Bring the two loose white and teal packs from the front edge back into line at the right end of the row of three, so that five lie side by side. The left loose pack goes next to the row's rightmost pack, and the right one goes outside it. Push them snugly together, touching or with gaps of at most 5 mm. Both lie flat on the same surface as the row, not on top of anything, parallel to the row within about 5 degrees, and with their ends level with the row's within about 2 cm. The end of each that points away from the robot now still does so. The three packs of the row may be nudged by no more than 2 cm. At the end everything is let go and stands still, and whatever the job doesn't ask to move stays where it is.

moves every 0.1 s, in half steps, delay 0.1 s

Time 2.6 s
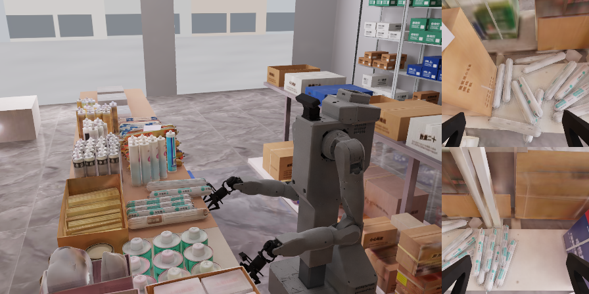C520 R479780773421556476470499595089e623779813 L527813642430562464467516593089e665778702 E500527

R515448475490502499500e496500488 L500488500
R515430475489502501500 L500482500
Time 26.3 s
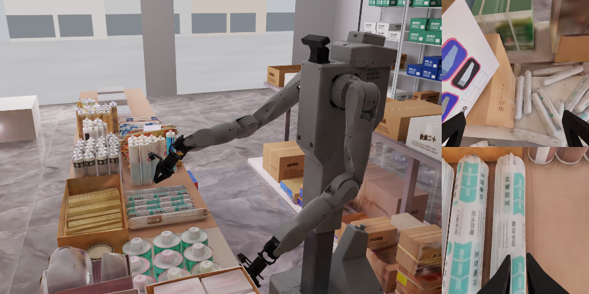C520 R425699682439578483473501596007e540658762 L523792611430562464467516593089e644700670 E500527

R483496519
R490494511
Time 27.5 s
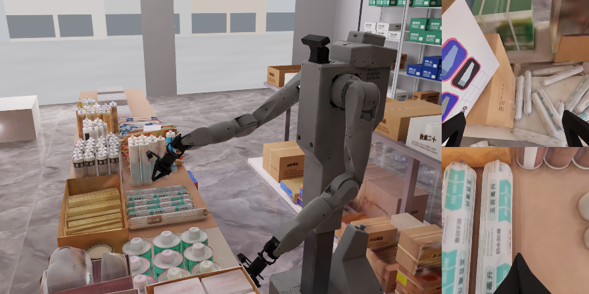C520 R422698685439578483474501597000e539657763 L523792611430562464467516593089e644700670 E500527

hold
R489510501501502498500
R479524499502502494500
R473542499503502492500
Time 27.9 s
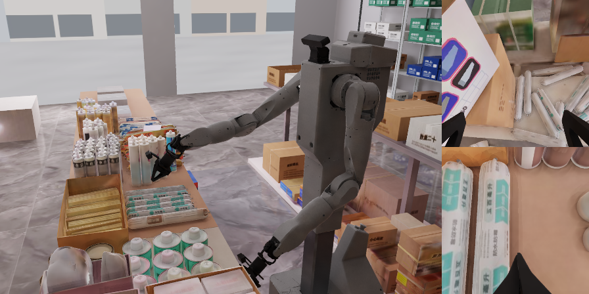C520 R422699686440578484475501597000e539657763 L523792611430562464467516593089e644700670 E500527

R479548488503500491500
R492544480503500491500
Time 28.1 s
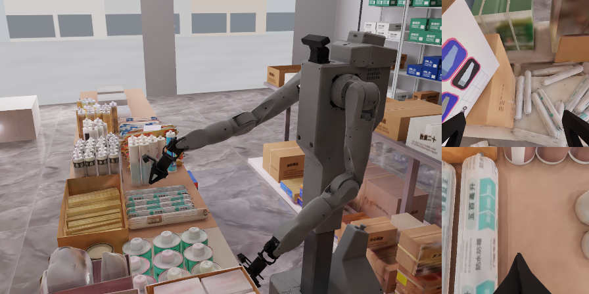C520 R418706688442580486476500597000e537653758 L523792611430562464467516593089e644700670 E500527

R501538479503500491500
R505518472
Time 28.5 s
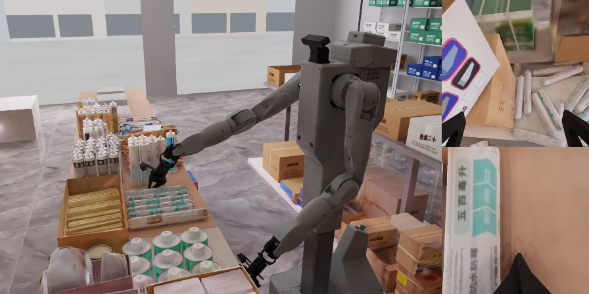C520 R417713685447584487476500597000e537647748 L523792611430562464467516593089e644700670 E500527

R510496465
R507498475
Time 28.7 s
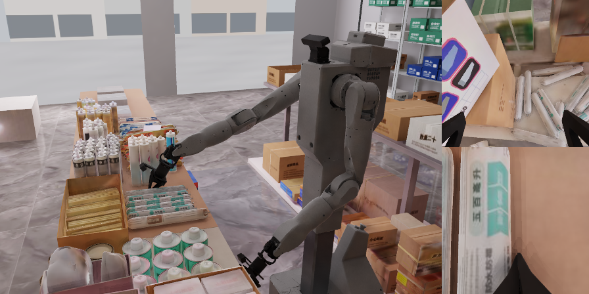C520 R418713683446584488476499597000e537646746 L523792611430562464467516593089e644700670 E500527

R510496470
R511498468
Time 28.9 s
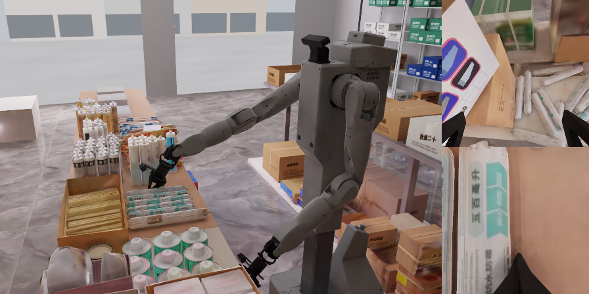C520 R417713683446583489477498597000e537644744 L523792611430562464467516593089e644700670 E500527

R512498466
R512498470
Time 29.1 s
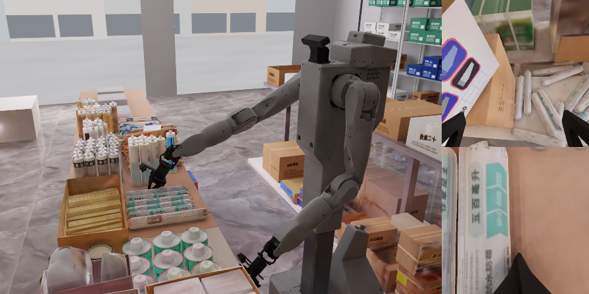C520 R417713682446583489477498597000e537644743 L523792611430562464467516593089e644700670 E500527

R512498470
R510498470
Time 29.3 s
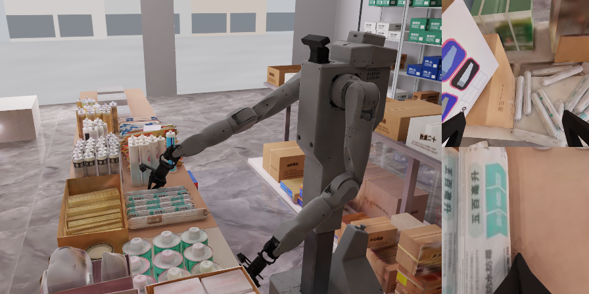C520 R418712681446583489477498597000e537643742 L523792611430562464467516593089e644700670 E500527

R512498466
R514498465e503490486
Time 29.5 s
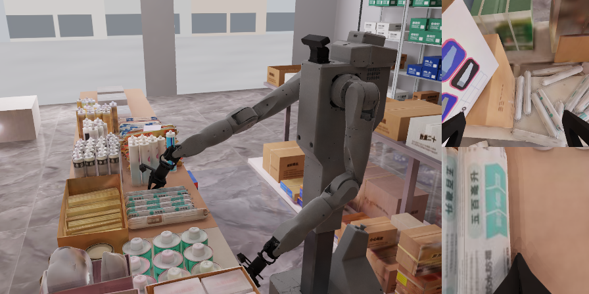C520 R418712681446583490478498597000e538642741 L523792611430562464467516593089e644700670 E500527

R513496468e501494496
R511494474494496498500
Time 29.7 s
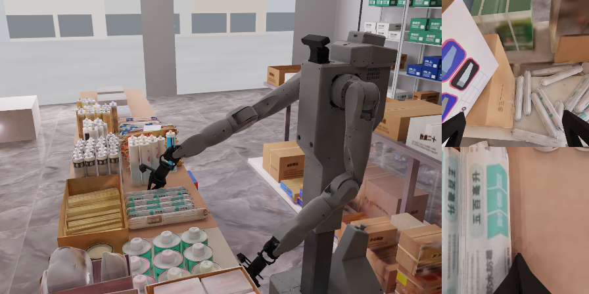C520 R418712680445583490478496597000e538641739 L523792611430562464467516593089e644700670 E500527

R508496482
R508498484
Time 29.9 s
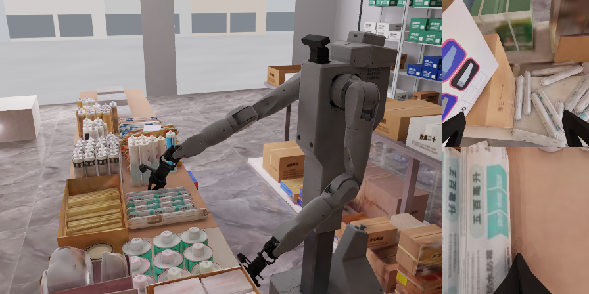C520 R418712678445583489477497597000e537640739 L523792611430562464467516593089e644700670 E500527

R508498484
R508498484
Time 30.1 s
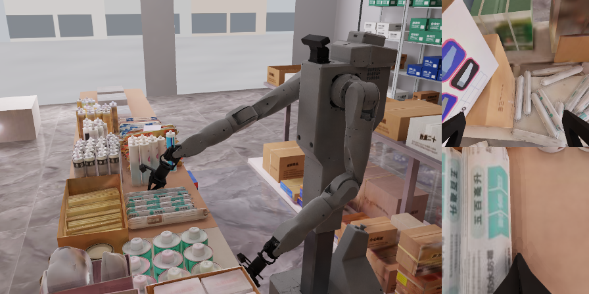C520 R418712678445583489477498597000e537640739 L523792611430562464467516593089e644700670 E500527

R507498485
R507498485
R506498487
R506498489
R505498491
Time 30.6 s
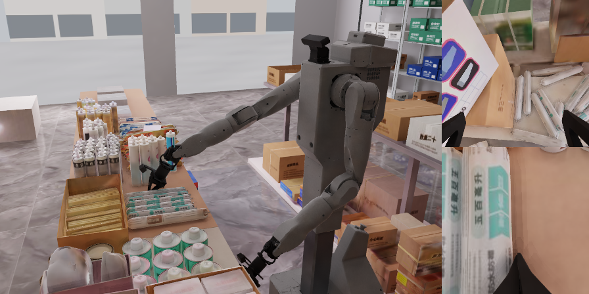C520 R418712678445583488477498597000e537640739 L523792611430562464467516593089e644700670 E500527

R504498493
R504498493
R504498495
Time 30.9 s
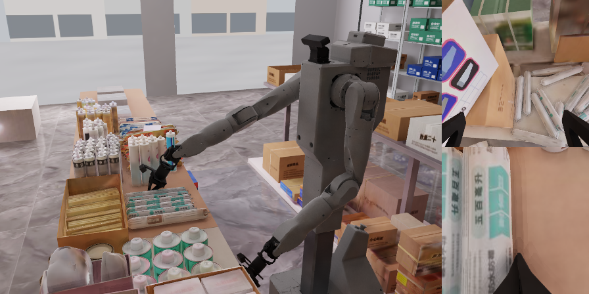C520 R418712677445583488476499597000e537641739 L523792611430562464467516593089e644700670 E500527

R503498497
hold
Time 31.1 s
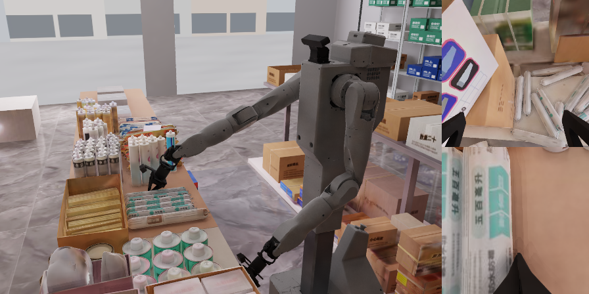C520 R418712677445583488476499597000e537641740 L523792611430562464467516593089e644700670 E500527

hold
hold
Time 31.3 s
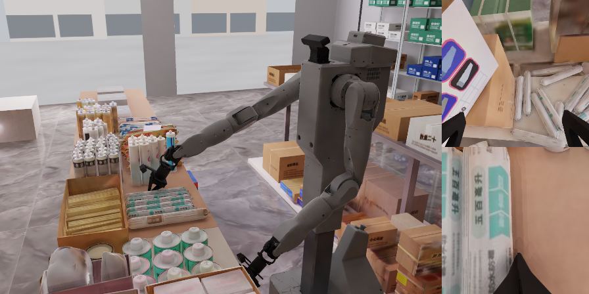C520 R419712677445583488476499597000e537641740 L523792611430562464467516593089e644700670 E500527

hold
R496494513
R493490527
R494472532499502504500
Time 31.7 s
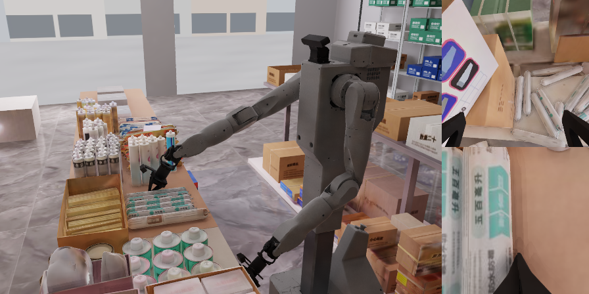C520 R419712677446583487475500597000e537642742 L523792611430562464467516593089e644700670 E500527

R490452535499504508500
R490424537501504517500
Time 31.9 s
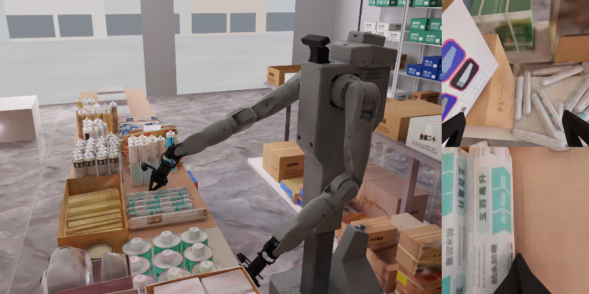C520 R420709676446583484475503597000e537645747 L523792611430562464467516593089e644700670 E500527

R488408547503504522500
R489416545502504520500
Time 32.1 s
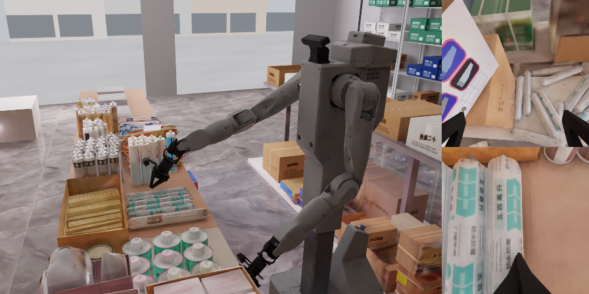C520 R422703675444581482474503596000e536648752 L523792611430562464467516593089e644700670 E500527

R481438555506506515500
R479466548508508509540
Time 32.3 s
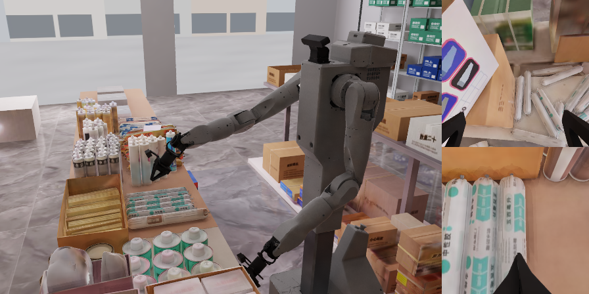C520 R423693674439576479472504596000e536651759 L523792611430562464467516593089e644700670 E500527

R483478538506506506540
R481488536507506504540
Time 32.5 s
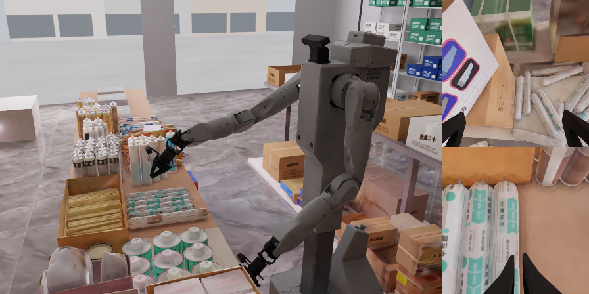C520 R422690677437575480473503596018e536652761 L523792611430562464467516593089e644700670 E500527

R481492536507506504540
R480496535507508504540
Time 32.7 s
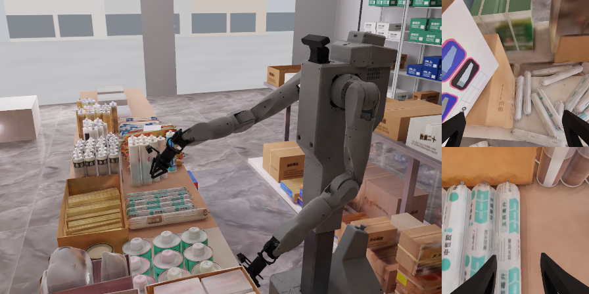C520 R423689676438575479472504596048e536652762 L523792611430562464467516593089e644700670 E500527

R480496535507508504535
R480496535507508504518
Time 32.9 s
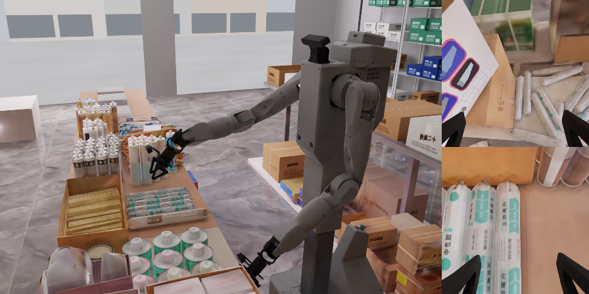C520 R423689676438575479472504596077e536652762 L523792611430562464467516593089e644700670 E500527

R480496535508508503507
R485496525506506502500
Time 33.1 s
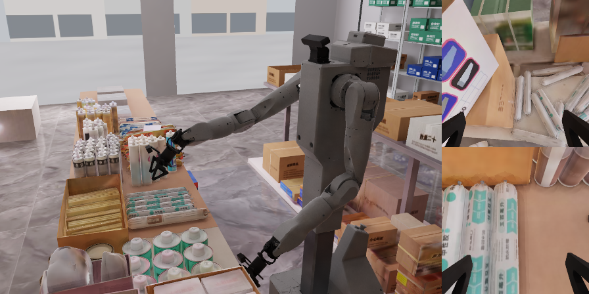C520 R422689677437575480473503596088e536652762 L523792611430562464467516593089e644700670 E500527

R487496519503504503500e492490510
R494496511e495490509
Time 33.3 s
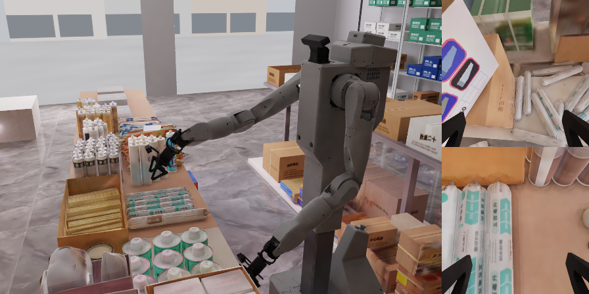C520 R422690679437575482475501597088e536652762 L523792611430562464467516593089e644700670 E500527

R496494507
R497496501
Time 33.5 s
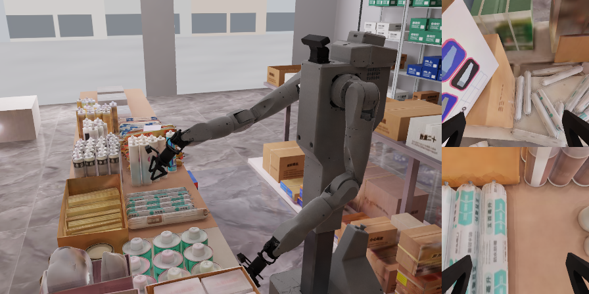C520 R421690681436575483475500597088e535651763 L523792611430562464467516593089e644700670 E500527

R501498496
R503496497
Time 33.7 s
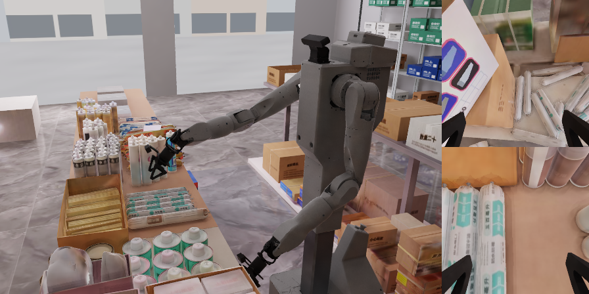C520 R420690681436575483476501597088e535651764 L523792611430562464467516593089e644700670 E500527

R501496498
hold
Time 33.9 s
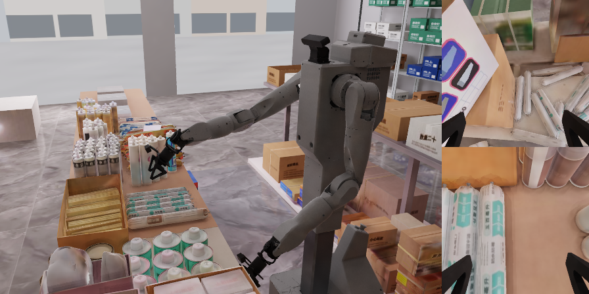C520 R420690681436575484476501597088e535651764 L523792611430562464467516593089e644700670 E500527

hold
hold
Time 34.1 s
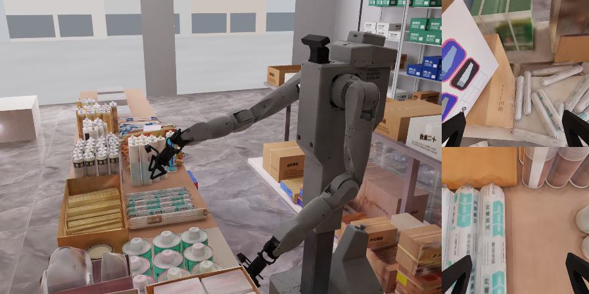C520 R420689681436575484476500597088e535651763 L523792611430562464467516593089e644700670 E500527

hold
hold
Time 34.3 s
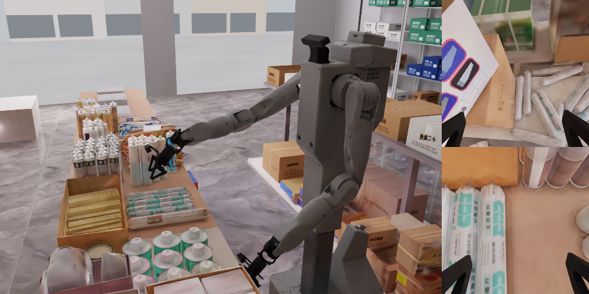C520 R421690681436575484476500597088e535651763 L523792611430562464467516593089e644700670 E500527

hold
hold
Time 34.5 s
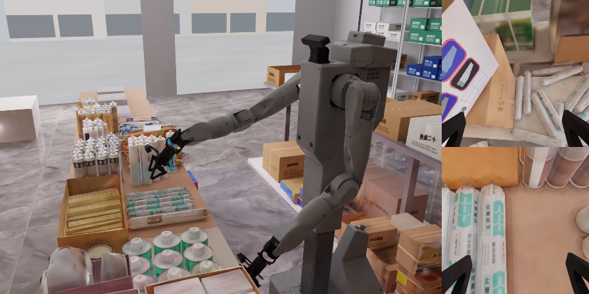C520 R421690681436575484476500597088e535651763 L523792611430562464467516593089e644700670 E500527

hold
hold
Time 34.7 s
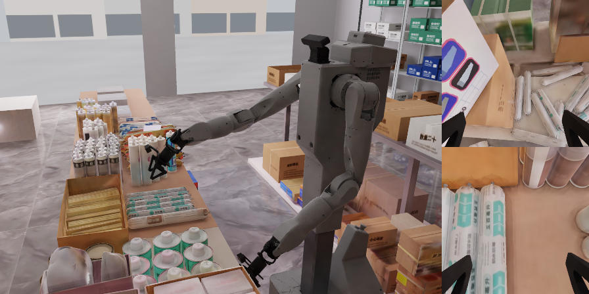C520 R421690681436575484476501597088e535651763 L523792611430562464467516593089e644700670 E500527

done
